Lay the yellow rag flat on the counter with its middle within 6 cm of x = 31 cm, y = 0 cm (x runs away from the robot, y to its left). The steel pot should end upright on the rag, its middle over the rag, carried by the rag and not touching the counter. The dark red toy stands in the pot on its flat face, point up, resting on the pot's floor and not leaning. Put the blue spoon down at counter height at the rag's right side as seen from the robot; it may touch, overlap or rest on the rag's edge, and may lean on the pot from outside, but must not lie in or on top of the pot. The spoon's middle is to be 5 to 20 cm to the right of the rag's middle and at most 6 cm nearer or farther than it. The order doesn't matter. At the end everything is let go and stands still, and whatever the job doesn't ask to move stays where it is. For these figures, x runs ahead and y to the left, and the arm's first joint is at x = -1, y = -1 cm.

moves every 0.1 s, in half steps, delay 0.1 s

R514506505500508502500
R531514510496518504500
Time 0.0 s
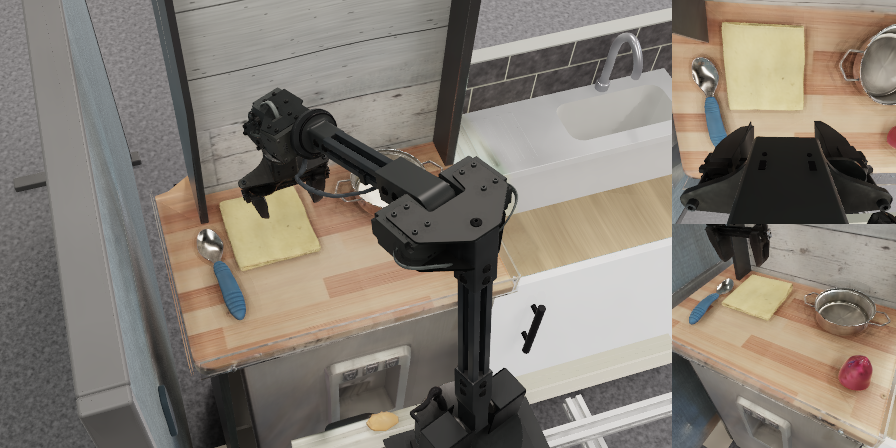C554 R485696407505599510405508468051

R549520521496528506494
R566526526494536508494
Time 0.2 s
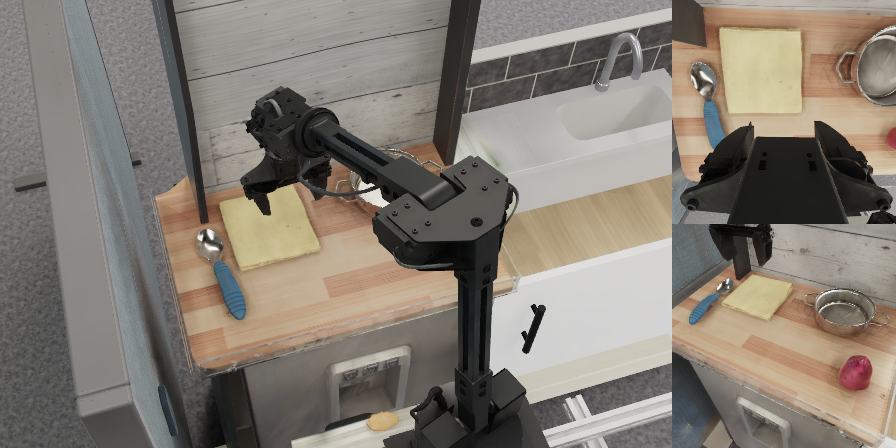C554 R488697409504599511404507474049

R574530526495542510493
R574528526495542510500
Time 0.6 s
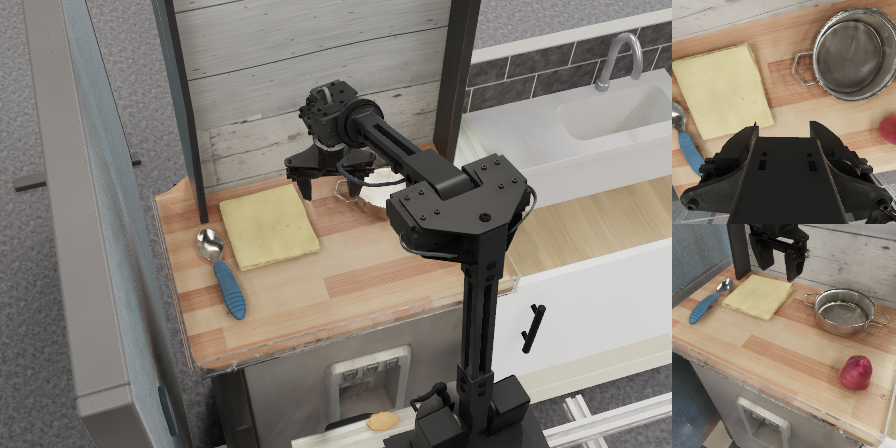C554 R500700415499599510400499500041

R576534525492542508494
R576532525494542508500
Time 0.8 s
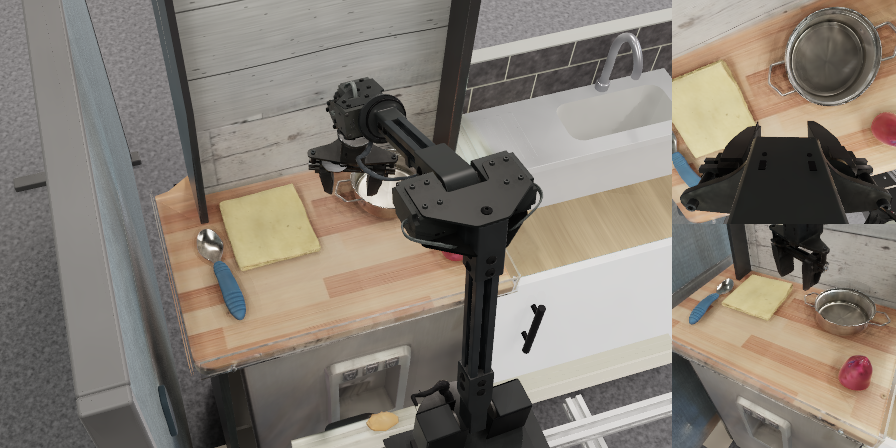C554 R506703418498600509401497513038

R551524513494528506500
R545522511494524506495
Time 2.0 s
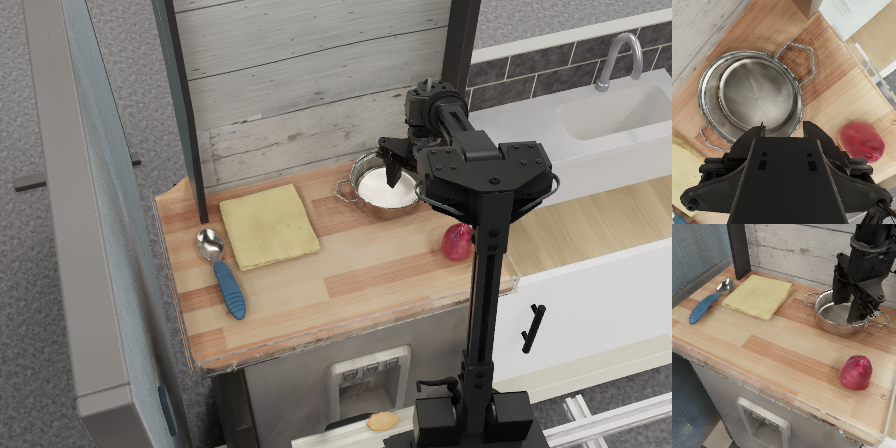C554 R523710423493600506411491545032

R518510505498510504500
R512506503500508504500
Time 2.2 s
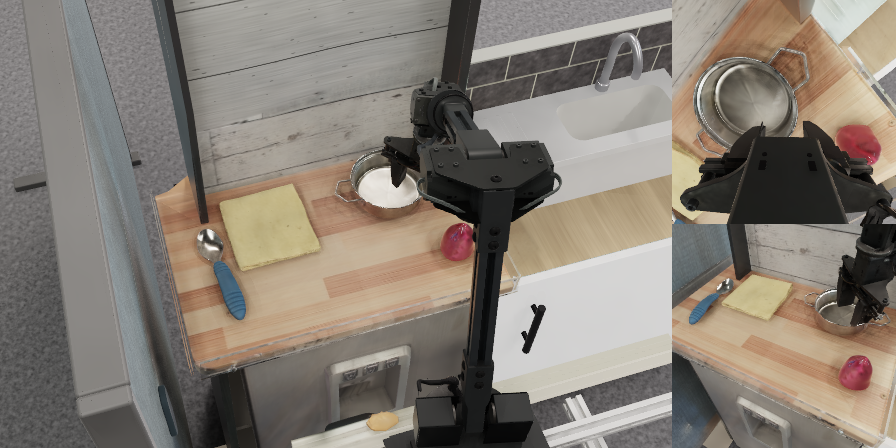C554 R525711424492600505413490548032

R506504504
R504504502
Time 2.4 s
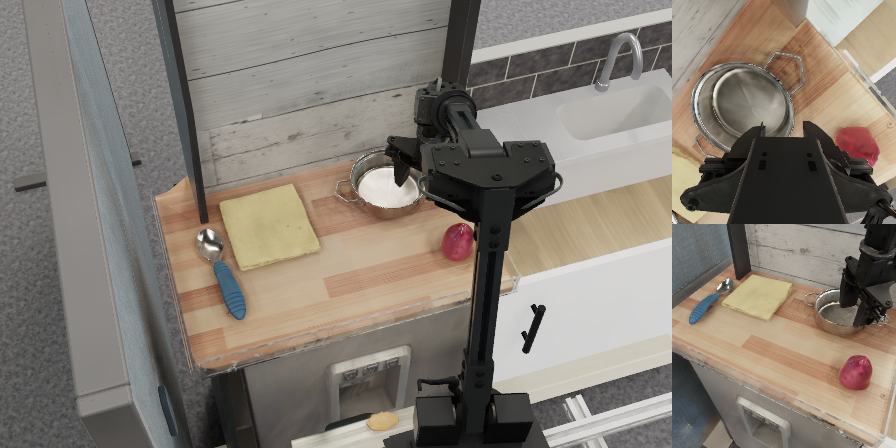C554 R525711424492599506413490548032

R504504500
R504502500
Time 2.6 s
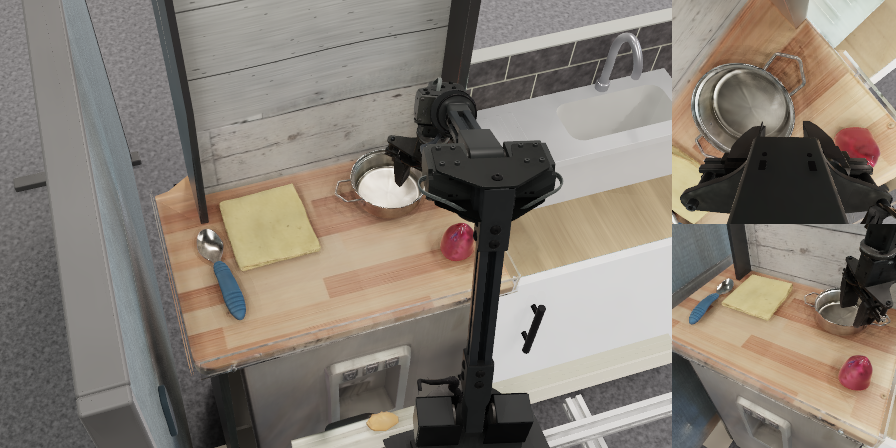C554 R525711424492599506413490548032

R504504500
R504502500
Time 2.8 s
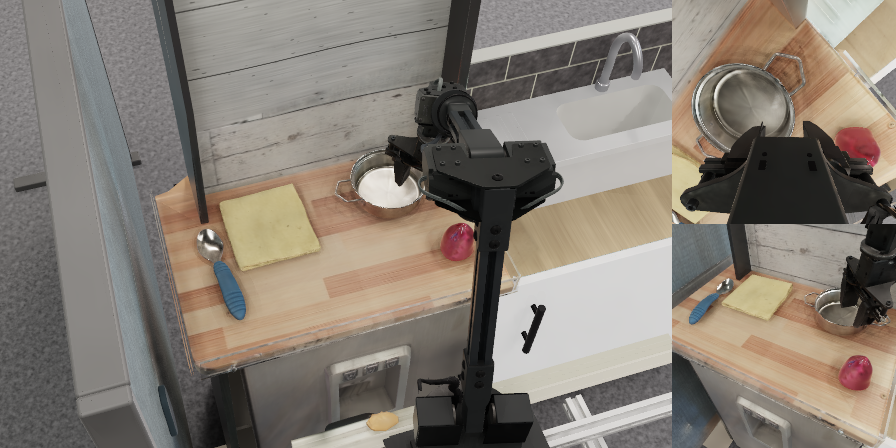C554 R525711424491599506413489549032

R504504500
hold
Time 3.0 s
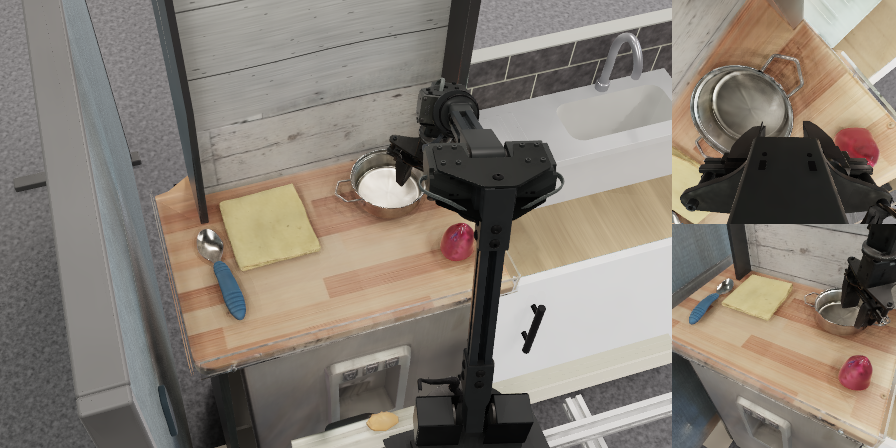C554 R525711424491599506414489549032

hold
hold
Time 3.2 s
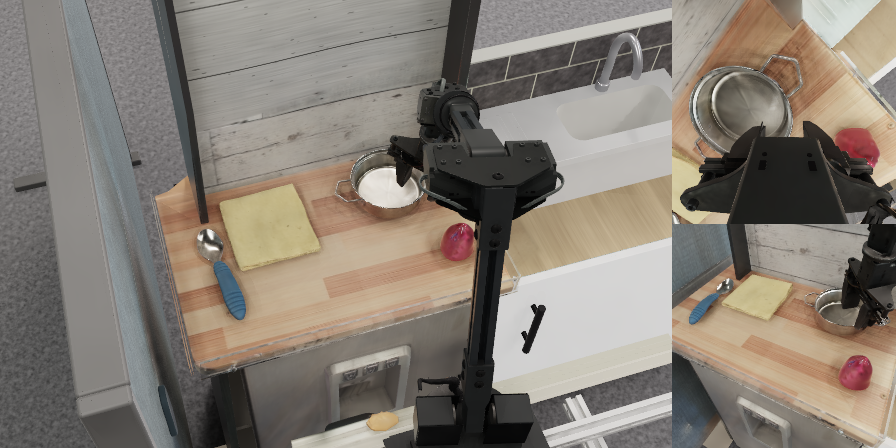C554 R525711424491599506414489550032

hold
R492518500
R486534499
R488540497
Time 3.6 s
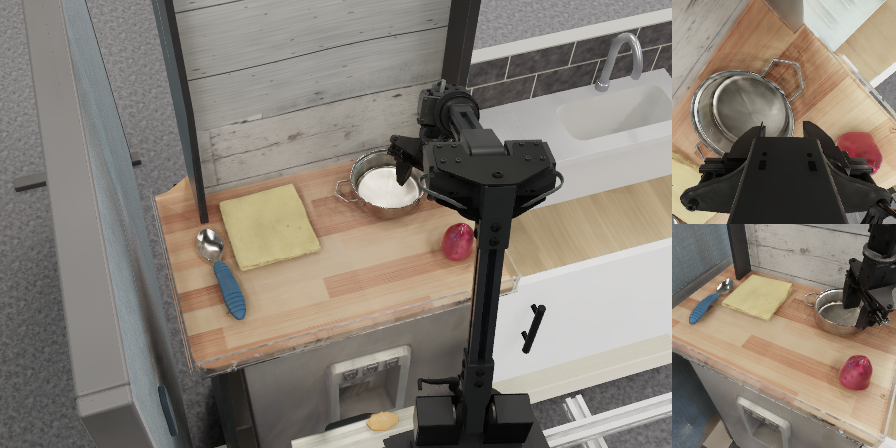C554 R525714426491599509414488550032

R492540496
R496532494
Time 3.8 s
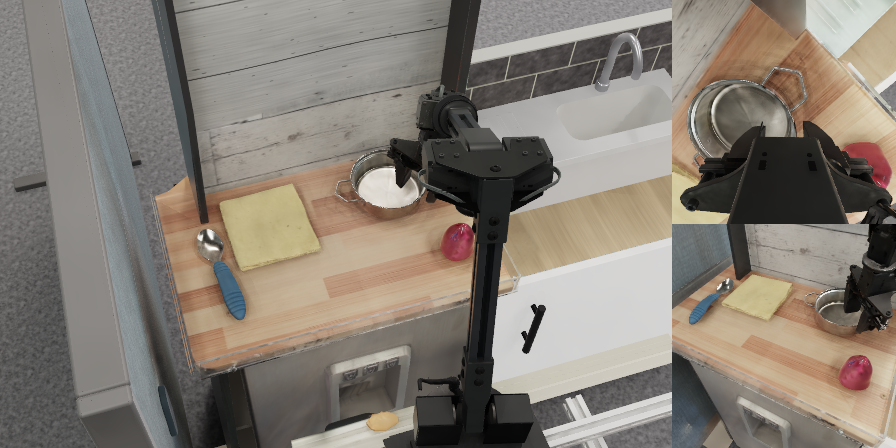C554 R525716427491599510415487551032

R495530490
R496518492496498500468
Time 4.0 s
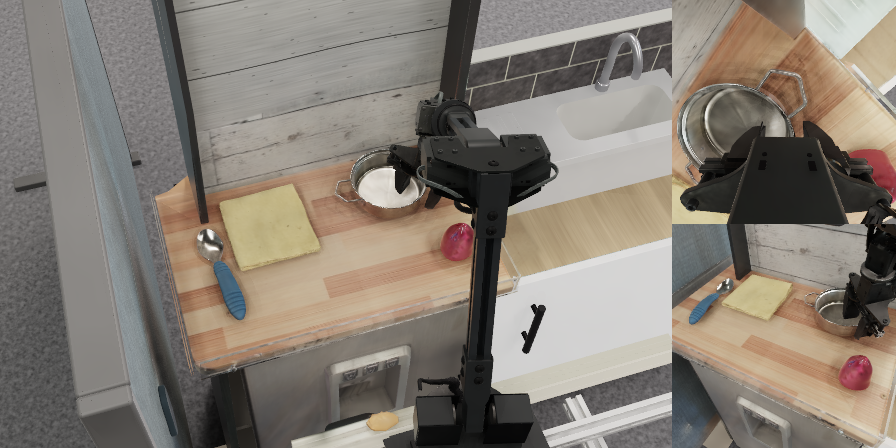C554 R525719427491599509415487552032

R496508492496498500468
R496504494498498500482
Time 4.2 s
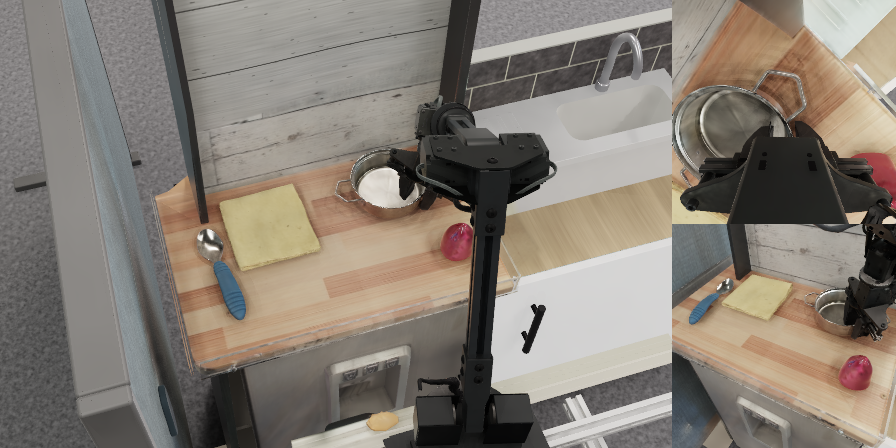C554 R525720427491599509415488551006

R496504494498498500495
R496502494498500500495
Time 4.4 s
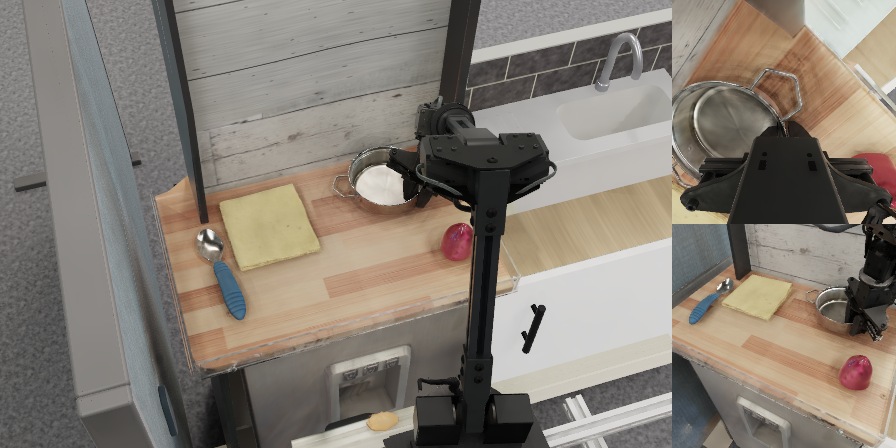C554 R525720426491599509415488551006

R496502494498500500495
R496486494
R496470496
R498456496
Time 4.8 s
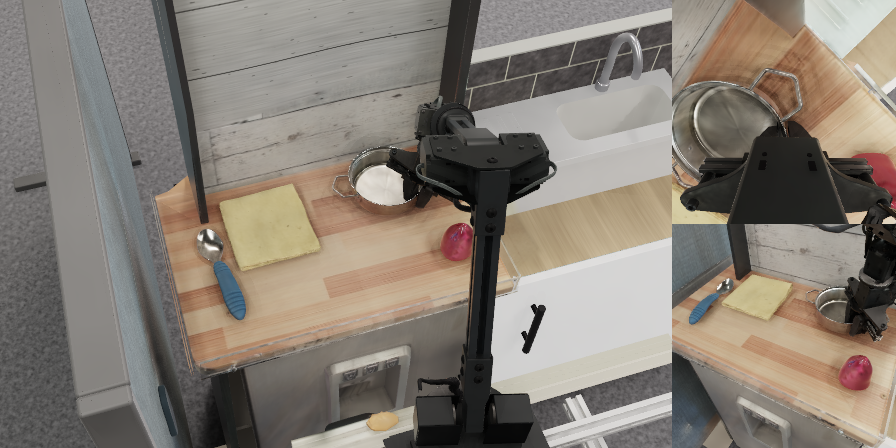C554 R525718425490599506415489551006

R498438502
R498452504
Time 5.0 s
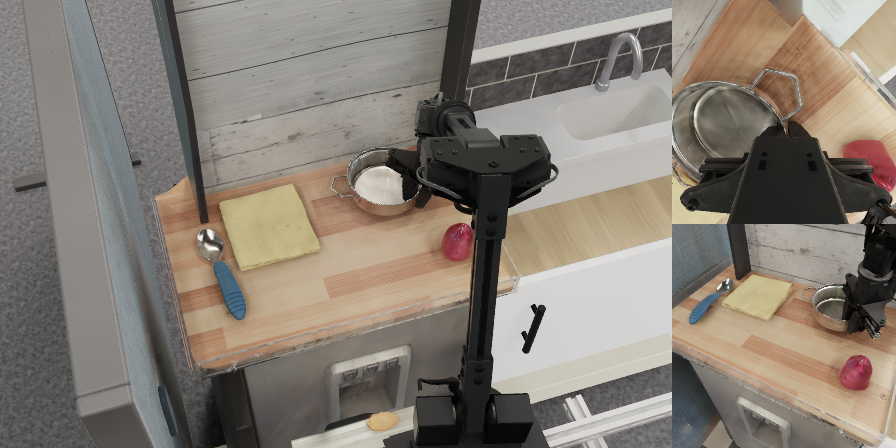C554 R525715424490599504415489552006

R500474506
R500488506
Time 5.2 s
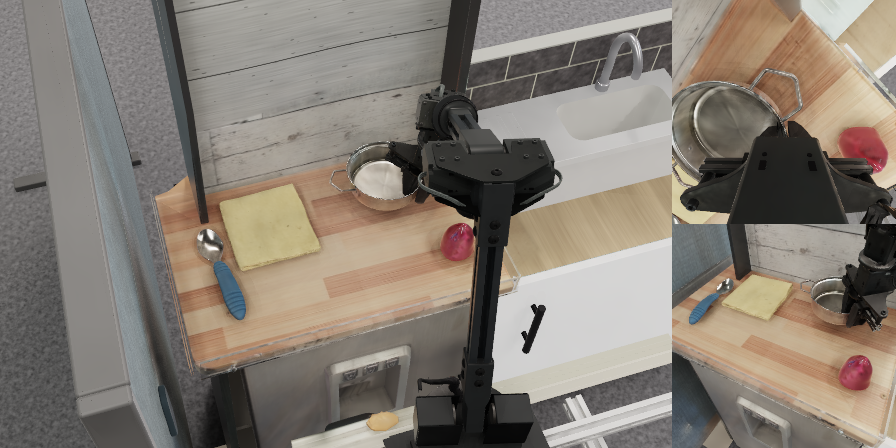C554 R525713424490599505415489552006

R500490506
R500490506
R500490506
R500492504
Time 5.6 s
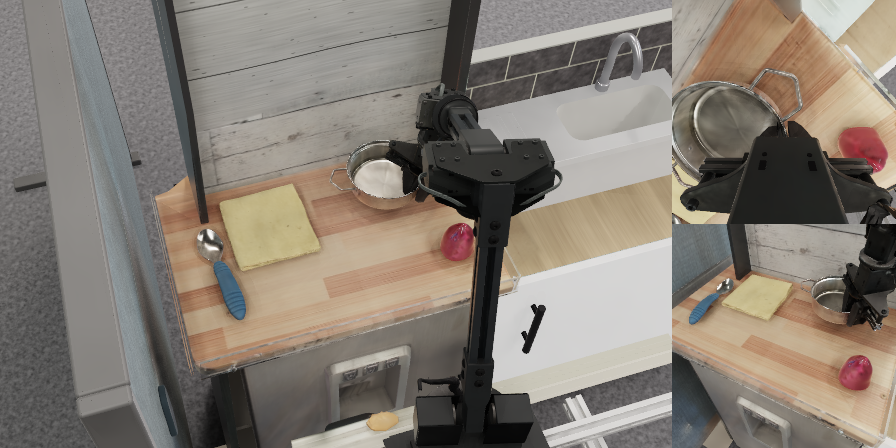C554 R525713424490599505415489552006

R500494504
R500496502
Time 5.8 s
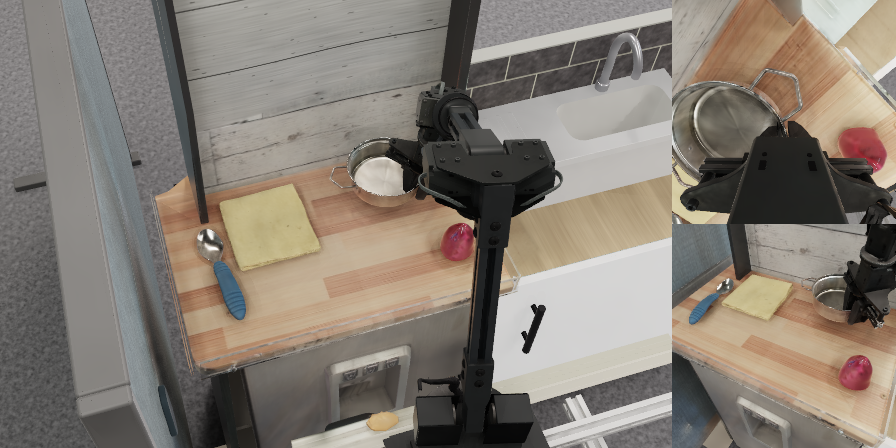C554 R525712424490599506415488552006

hold
hold
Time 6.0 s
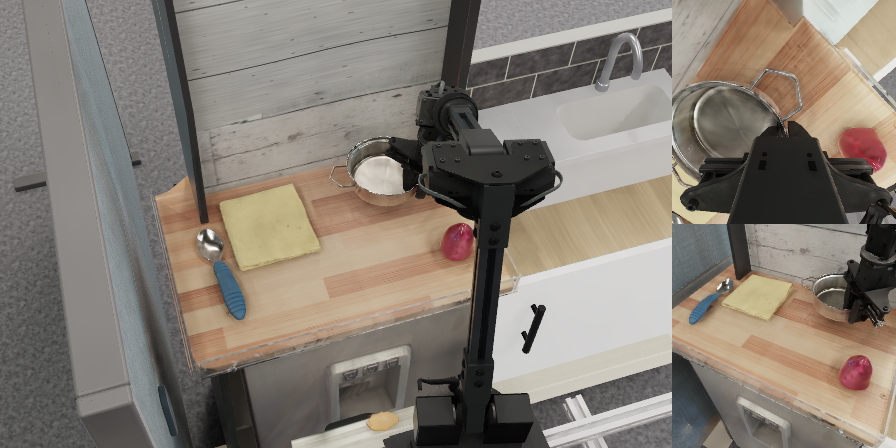C554 R524712424490599506415488552006

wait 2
R473498492500498500495
R445498479500496500495
R428500472500492500495
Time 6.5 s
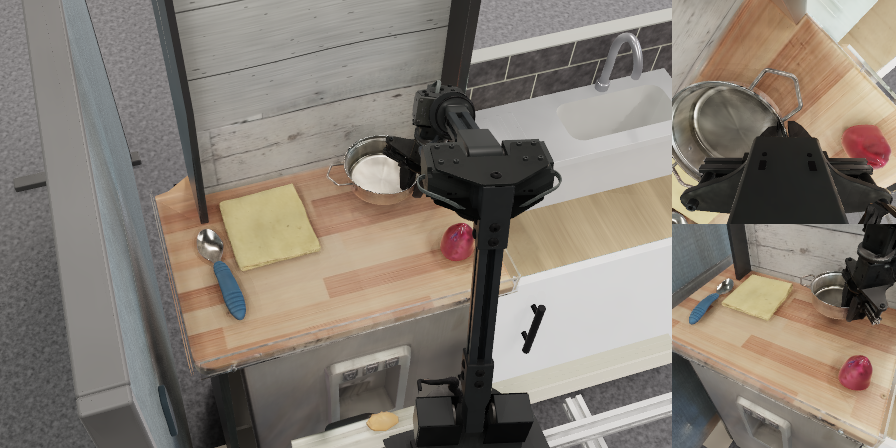C554 R520711424490599507415488552006

R424502469500490498495
R424504469500492498495
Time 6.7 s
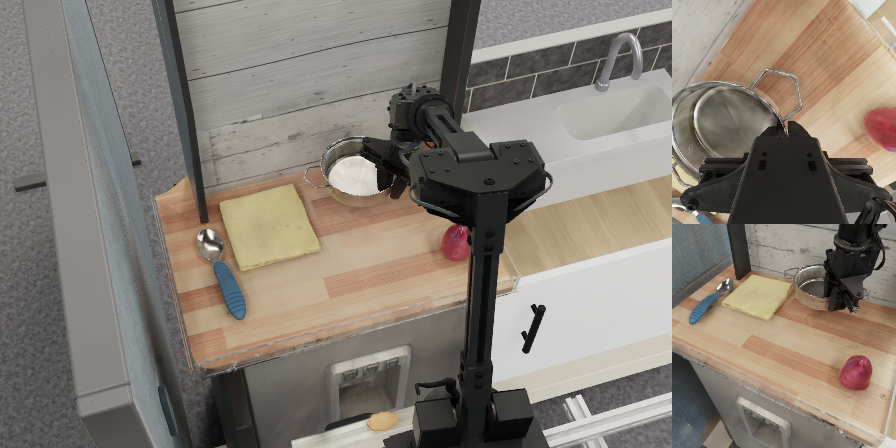C554 R513711421490599506414488550006

R447502477500492500495
R447502479500492500495
